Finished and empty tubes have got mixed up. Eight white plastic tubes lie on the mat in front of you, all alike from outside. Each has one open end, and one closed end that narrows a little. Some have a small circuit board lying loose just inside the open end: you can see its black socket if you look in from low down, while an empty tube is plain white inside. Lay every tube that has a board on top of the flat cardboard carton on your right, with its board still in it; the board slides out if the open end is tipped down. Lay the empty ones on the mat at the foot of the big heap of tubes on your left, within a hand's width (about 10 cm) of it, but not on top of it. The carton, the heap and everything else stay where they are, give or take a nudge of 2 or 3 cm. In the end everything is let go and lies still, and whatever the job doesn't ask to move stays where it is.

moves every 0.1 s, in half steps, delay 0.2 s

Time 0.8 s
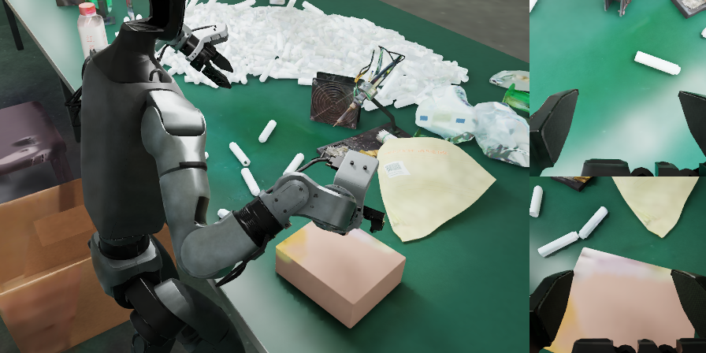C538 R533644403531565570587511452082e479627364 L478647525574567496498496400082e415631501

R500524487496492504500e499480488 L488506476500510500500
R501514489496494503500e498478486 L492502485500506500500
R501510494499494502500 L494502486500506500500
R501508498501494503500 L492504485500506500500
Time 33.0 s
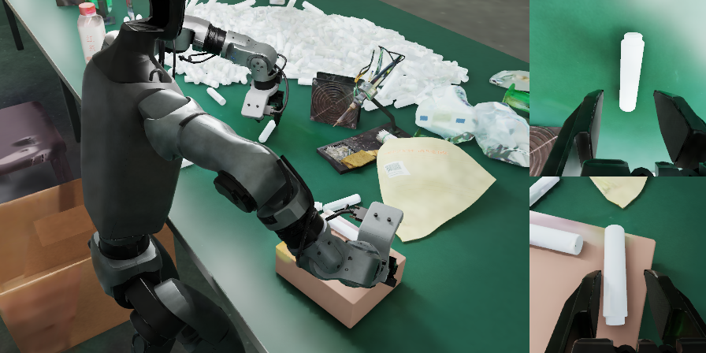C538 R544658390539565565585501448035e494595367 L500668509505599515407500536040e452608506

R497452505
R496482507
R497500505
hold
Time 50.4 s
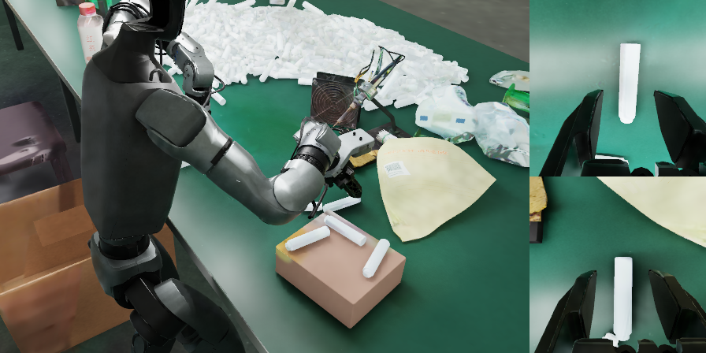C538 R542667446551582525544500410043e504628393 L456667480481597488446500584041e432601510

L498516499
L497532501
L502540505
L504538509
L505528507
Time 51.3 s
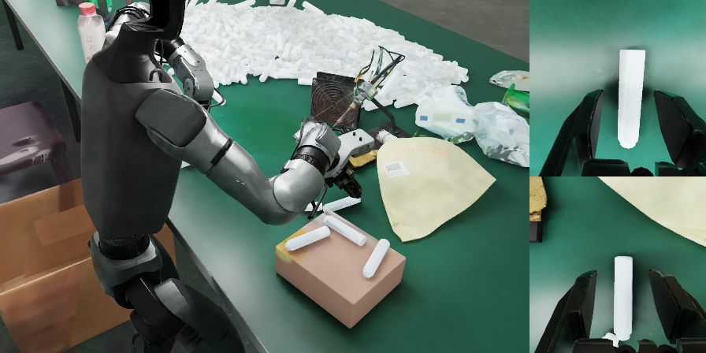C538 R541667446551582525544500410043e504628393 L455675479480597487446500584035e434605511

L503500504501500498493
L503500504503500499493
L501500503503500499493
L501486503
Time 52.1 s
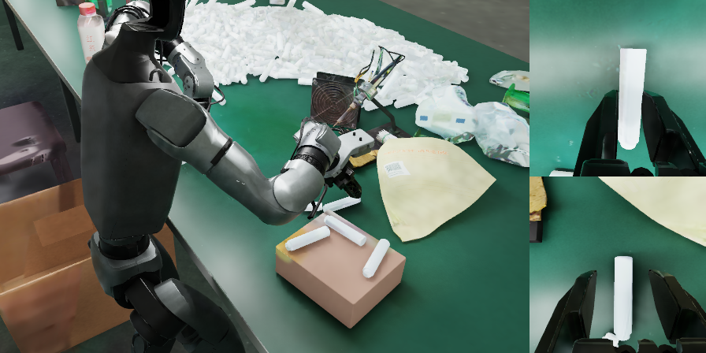C538 R541667446551582525544500410043e504628393 L456672480481598489446499584017e434603510

L497476492
L499494493
L502496496
L504496497
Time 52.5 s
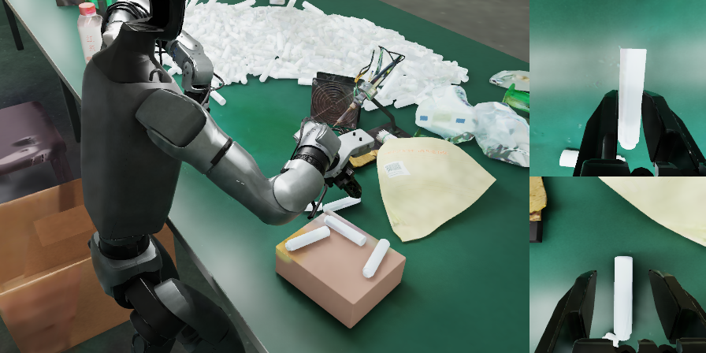C538 R541667446551582525544500410043e504628393 L456665480480597488446499584017e431600510

L504496497
L503498499
hold
hold
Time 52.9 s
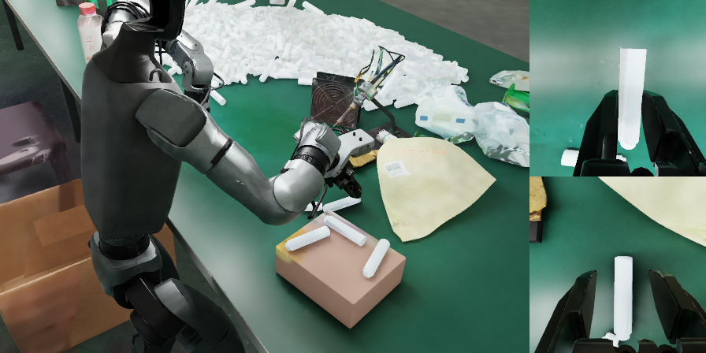C538 R541667446551582525544500410043e504628393 L456665480480597488446500584017e431600510

R479486498504484493539 L511494496496486503490
R458472495507470486539 L521490493495472506490
R443460498512460481525 L529488492494460508490
R441454506516458481506 L531490491494458508490
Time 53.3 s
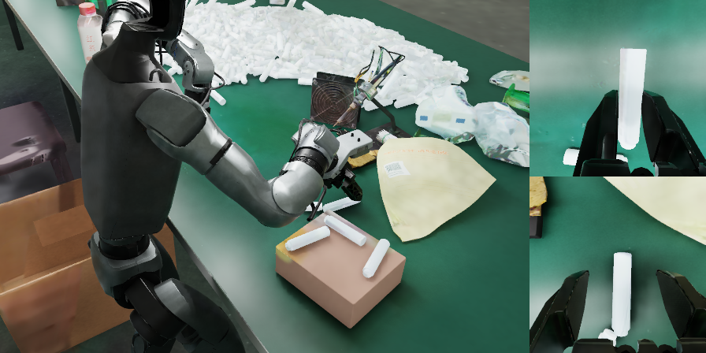C538 R540667444551582527548500412066e503628391 L457664479480597486443500582017e432600510

R438458507518458482500e469500446 L530490493492456507490
R439460505518458482500e464500446 L530492493492456507490
R441462502521458481500 L532492494492458507490
R445464499521458481500 L532492494493460505490
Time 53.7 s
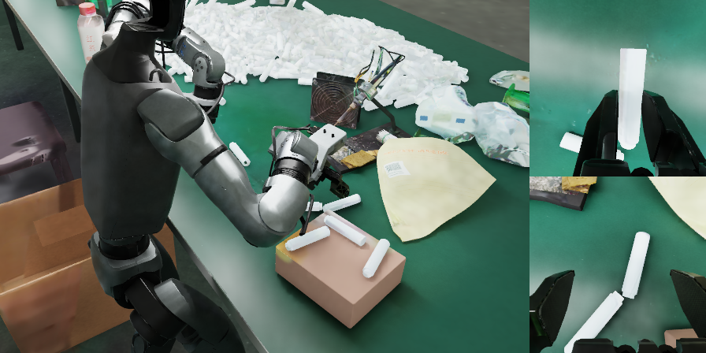C538 R529661443549574546567501426080e498627380 L461663477479595477426500567017e434600510

R443466503522460482500 L532492494491460504490
R442464504524460483500 L532492494492460503490
R449468503521464486500 L533492492492460503490
R458470504518468487500 L532494494492460503490
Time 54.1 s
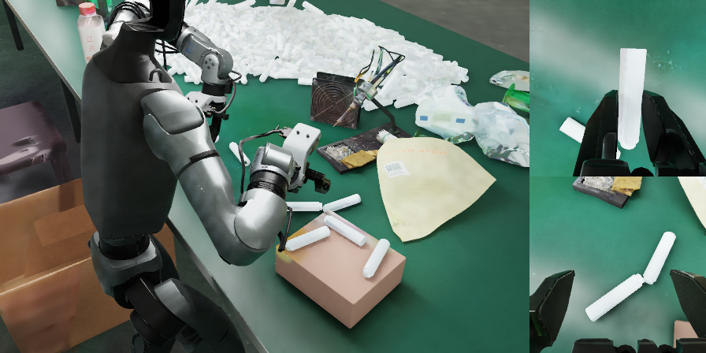C538 R518657442541564565583503444080e491625370 L466662476482593468412499548017e436600510

R466474505516474490500 L534494495490460502490
R468480502514478494500 L534494495491460500490
R469484500513478496500 L532496494491460500490
R467486499512478495500 L532498494490460502490
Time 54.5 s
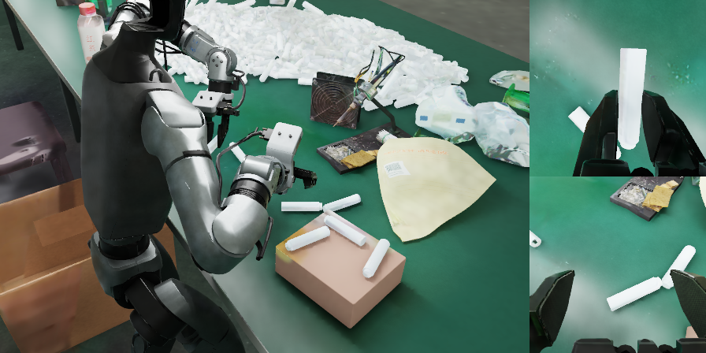C538 R511653442532554578592503460080e484621363 L471660474488591459404499526017e436600510

R469488500512480495500 L521498497493474501490
R473490500509482496500 L513498500498486499490
R476492499508486497500e494480490 L505500503
R485496499504492500500e501482494 L504500504
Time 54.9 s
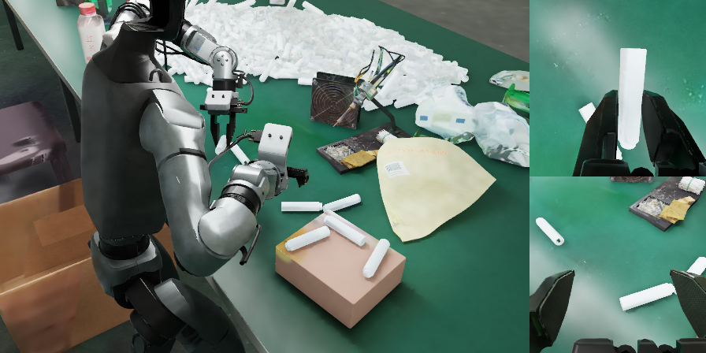C538 R506651442524548584596503471080e480618361 L475660473495588453400499508017e437600510

R483500498504492502500
R481502497505492503500
R479504496504490502500
R479502496504490502500
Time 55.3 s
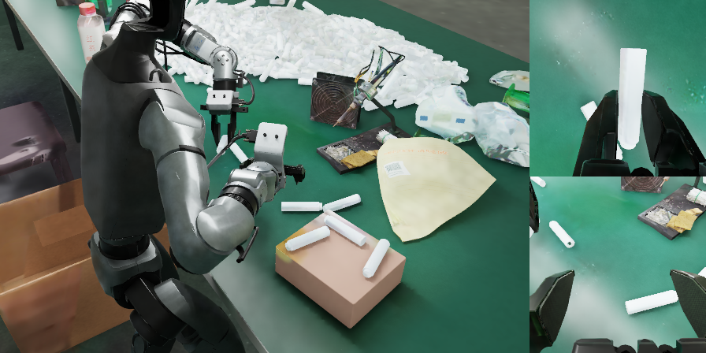C538 R504649442520544587597502477080e479616360 L476660473496589454400499506017e437600510

R483502498504492502500
R488504496
R492504498e503490499
R490506497e504490497
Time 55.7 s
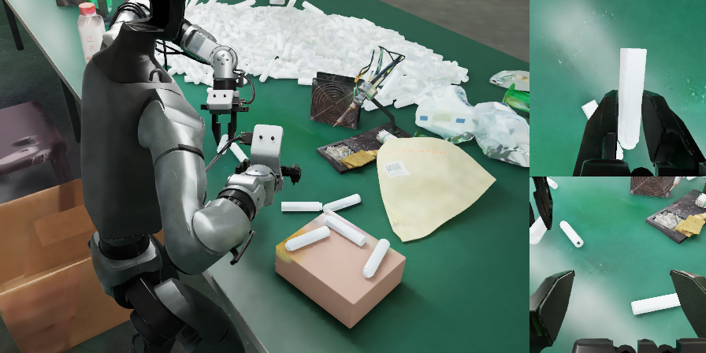C538 R502649442516542590598502481080e478615359 L476660473497589454400500506017e437600510

R492506498
R495504497
R495506497
R496504498
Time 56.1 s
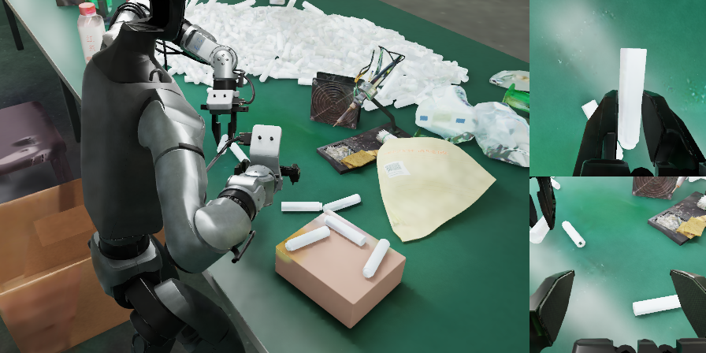C538 R501649442515541590598502483080e478615359 L476660473497589454400499506017e437600510

hold
hold
hold
R495506520503486504461 L497498523502492501490
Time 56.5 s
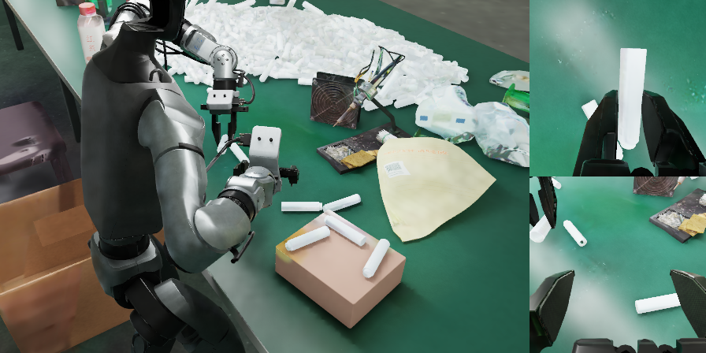C538 R500649441515542590598503482080e479615359 L476660473497589454400499506017e436600510

R489510539505470507461 L495494545503484499490
R485518548502466510475 L491494567504478500490
R481528542496468512494 L490496573505478498490
R480530539496472512500 L488498577507476499490
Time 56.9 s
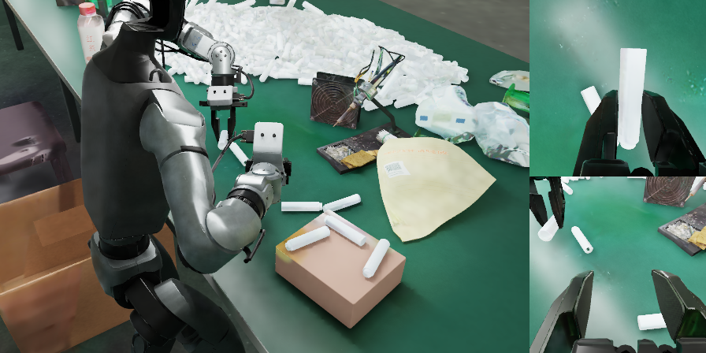C538 R500649447505538592600504493045e483618362 L475659478501589455400500498017e433600510

R479530541494472508500 L486500578507476499490
R479530546491474504500 L483502579507476499490
R478530547490474502500 L482504580507476499490
R484526532492482503500 L486502558505482498490
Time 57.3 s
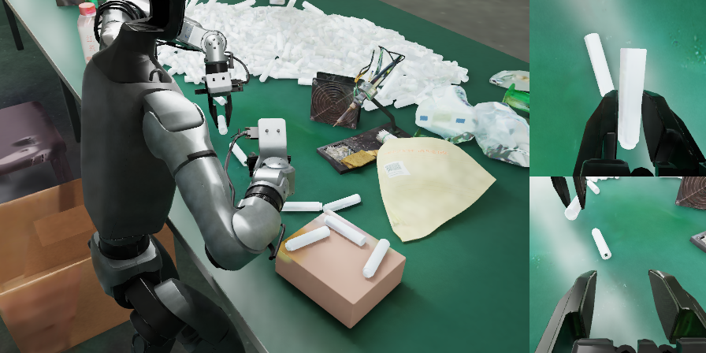C538 R497652455486538591599509512043e490625370 L474659493509591460402502482017e426598510

R484528537489482499500 L486504558505482498490
R481526546488480496500 L483504565505478498490
R477526560486476493500 L478506580508474497490
R483526538487484494500 L481504560507480499490
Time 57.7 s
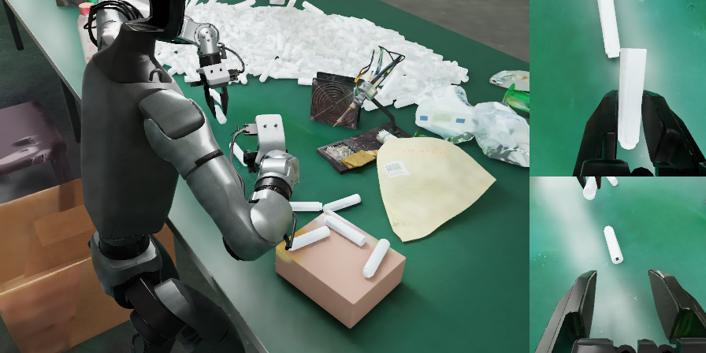C538 R493656463474542587596511524043e495629378 L472659504515592465405504470017e422598509

R485524535488488492500 L481504560508480497490
R486522538488488492500 L478506567509478496490
R483516547489486490500 L471506580511474496490
R491516531491492491500 L480504557506480496490
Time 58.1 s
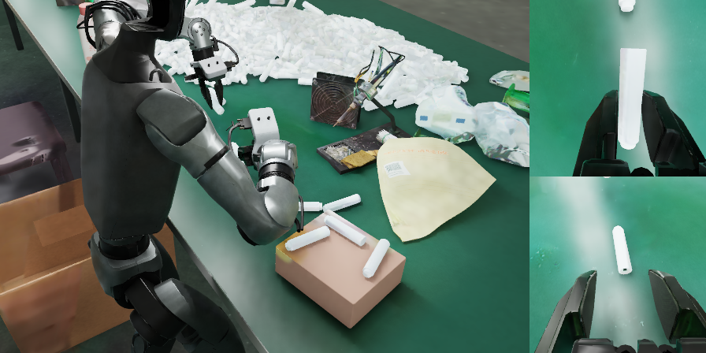C538 R489660471466548581594510534043e499632389 L468660516521594472410508458017e420598508

R495512520493496492500 L478504558506480496490
R497506519495496493500 L474506565509476496490
R497502523497496492500 L468506578512472495490
R500500518499498493500 L478504554509482496490
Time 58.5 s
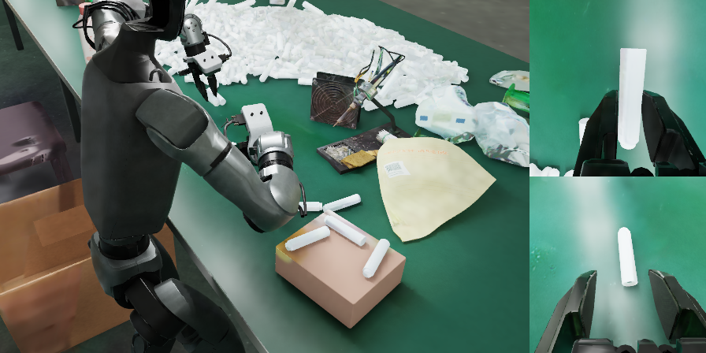C538 R486663476463554576592509539043e501633396 L464661527526595481416512447017e420598508

R500500518499498493500 L477506555509482496490
R498498521497496492500 L471510562512478495490
R497498523497496492500 L466512572512474495490
R496502525496496491500 L466516568513476496490
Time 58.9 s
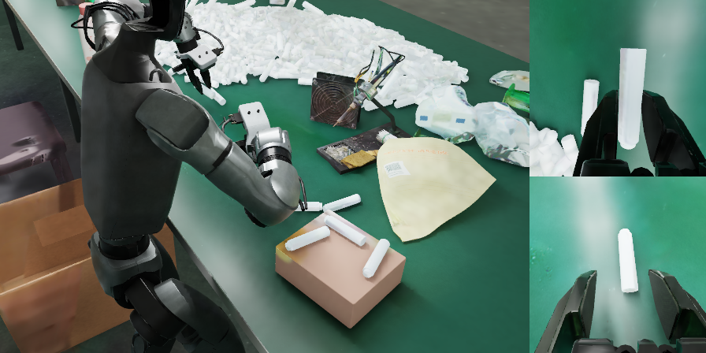C538 R485664479463556574591508540043e501633400 L460662538530595490423518438017e420600509

R495504527496496491500 L470524563513478496490
R494506530495496488500 L476532544511484496490
R495508529495498488500 L486534529506490496490
R495508529495498488500 L492528516504496497490
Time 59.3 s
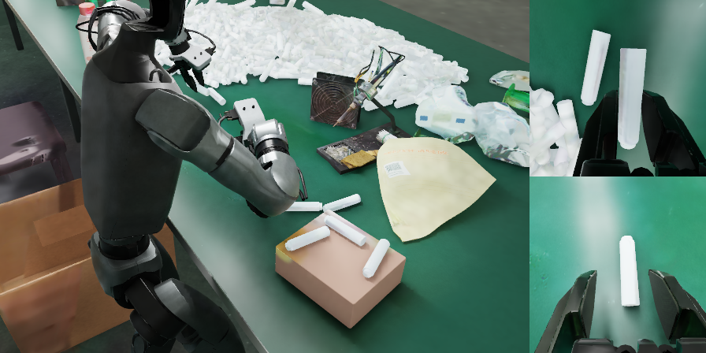C538 R483665482463560571590506543043e502633405 L455667548532595501432524430017e423604510

R496506530495498488500 L494524513
R501502521497498492500 L495516511
R505498512499500493500 L496514509
R505494507 L496506509503496499514
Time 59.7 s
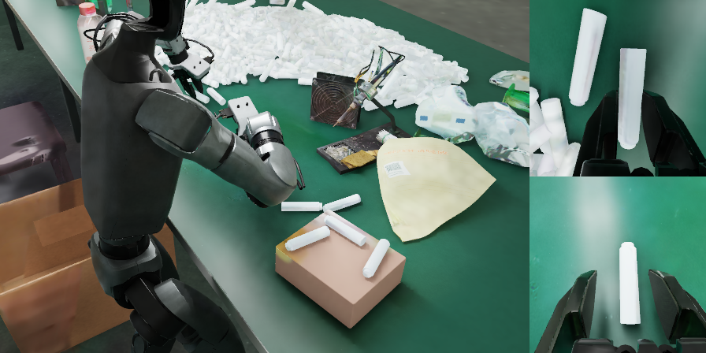C538 R482668486464564568590503544043e501633411 L454673550533594502434525429017e426610510

R503490508 L494500508503498499514
R502488510 L495496506502498501511
R502488510 L491498504
R503490508 L494500504
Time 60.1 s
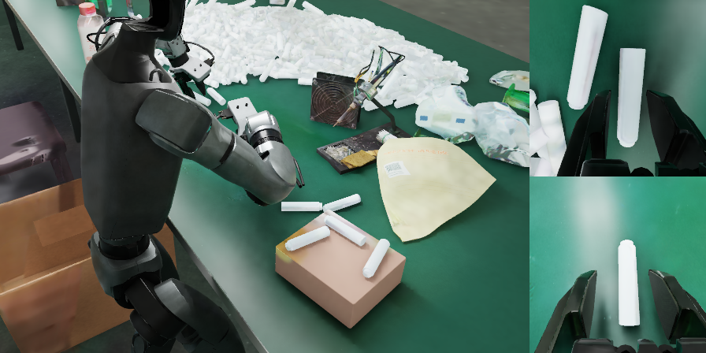C538 R482669486466566567590503543043e501633412 L454674551534594503434526429029e426613510

R502494505 L494500504
R501496503 L494498504
hold
hold
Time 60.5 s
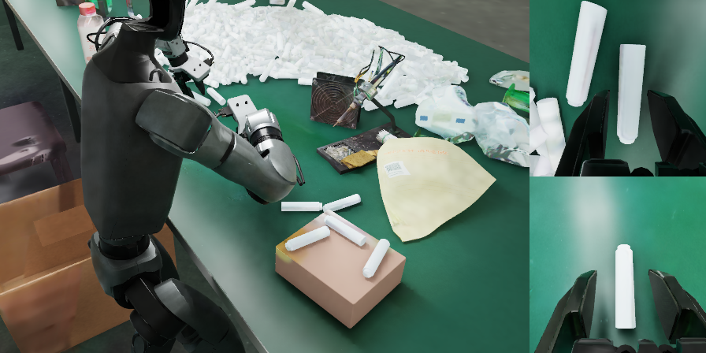C538 R482668487466565568590501544043e501632413 L454674551534594503434526429030e426612510

L496484498
L495470497
L495478493
L498486490
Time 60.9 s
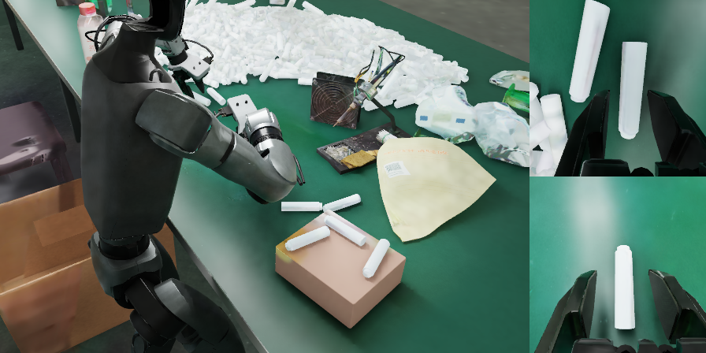C538 R482667487466565568590501544043e501632413 L453672551534594504435527429030e426611510

L501484494
L499480497
L497484496
L499486497
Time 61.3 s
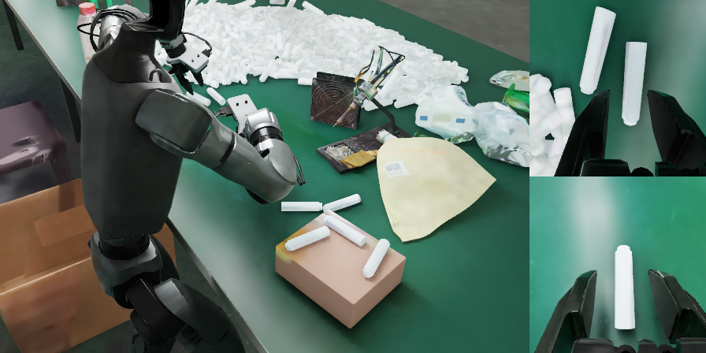C538 R482667487466565568590501544043e501632413 L453668551534594504435527429030e423606510

L502486496
L502486496
L503484499
L503488499
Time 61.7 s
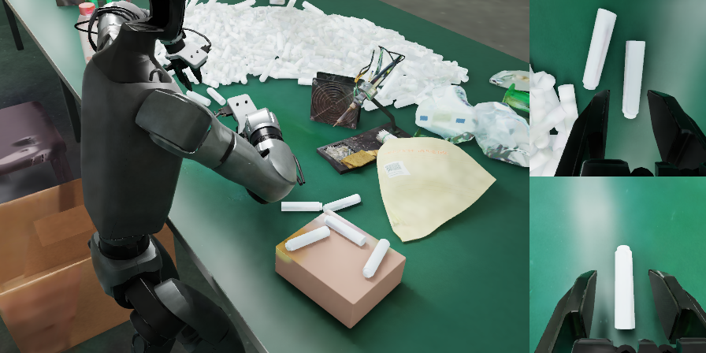C538 R482667487466565568590501544043e501632413 L452665551533594504435526429030e422604509

L503492499
L503496499
L504498497
L504498500
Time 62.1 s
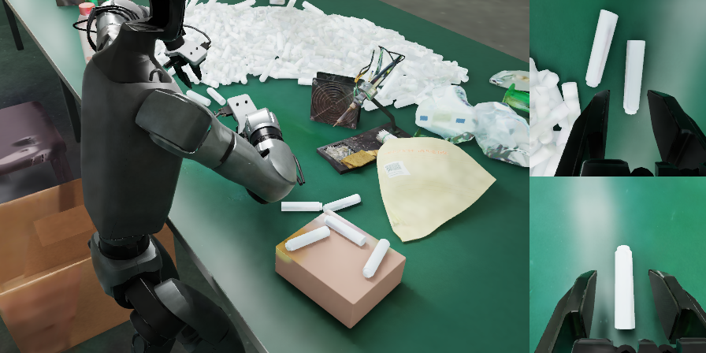C538 R482667487466565568590501544043e501632413 L452663551533594504435525428030e421603509

L504498500
hold
hold
hold
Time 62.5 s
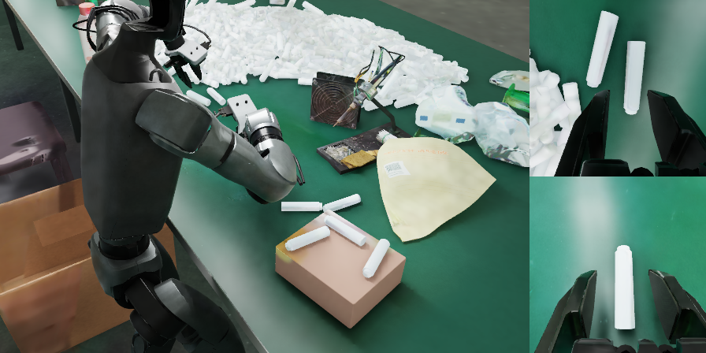C538 R482667487466565568590501544043e501632413 L452663551533594504435526429030e421603509

R501514503
R502528505
R503538504
R502540501
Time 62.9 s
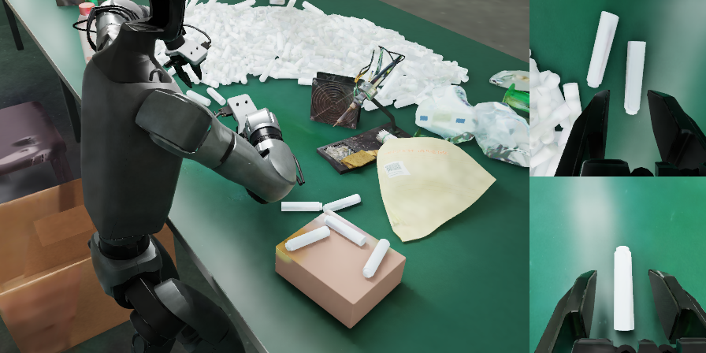C538 R482668488467565568590500544043e501632413 L453663551533594504435526429030e421603509

R501530498
R499522497
R497514496499498502467
R497508496499500502467
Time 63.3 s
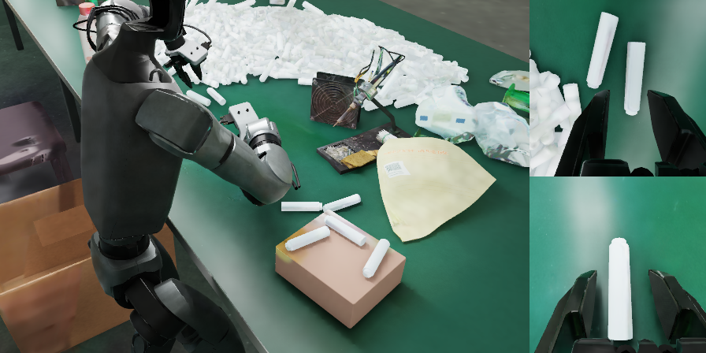C538 R483673489467565569590500543043e499634413 L453663551533594504435526429030e421603509

R497506496499500502481
R497506496499500502493
R496504496499498502493
R497504496499500502493
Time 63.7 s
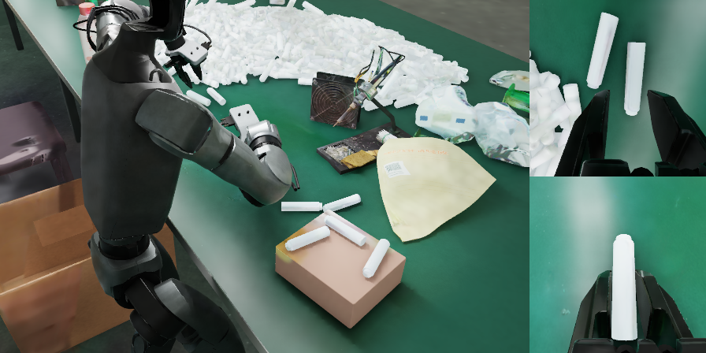C538 R483674489467565569590500543017e499634413 L453663551533594504435526429030e421603509

R497490496
R497476496
R498450499
R501432503
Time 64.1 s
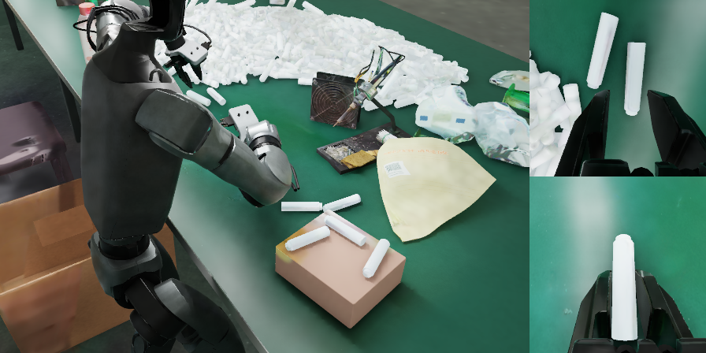C538 R482674488466565568590501544017e499634413 L453663551533594504435526429030e421603509

R501448503
R500474500
R504492502
R505494503
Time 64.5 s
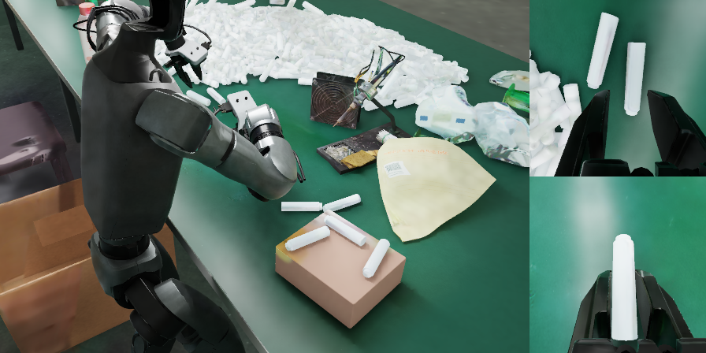C538 R482665488465565568590502544017e501632414 L453663551533594504435526429030e421603509

R505494503
R505494503
R504496502
hold
hold
